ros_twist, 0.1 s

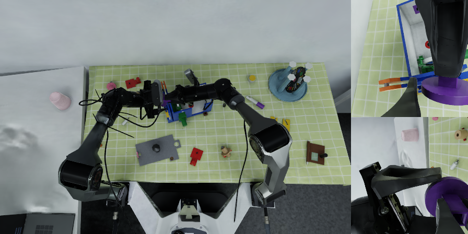R 356 70 202, 1 93 -37, -7 -37 -93, 18. L 348 100 202, 28 -58 -77, -95 -9 -28, 70. Camera -4 -1 999, 33 5 -94, 0 -100 -6

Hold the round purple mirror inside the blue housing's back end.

right_twist: {linear: {x: 0.000, y: 0.000, z: 0.000}, angular: {x: 0.00, y: 0.00, z: 0.00}}
right_gripper: {position: 0.004}
left_twist: {linear: {x: 0.000, y: 0.000, z: 0.000}, angular: {x: 0.00, y: 0.00, z: 0.00}}
left_gripper: {position: 0.070}
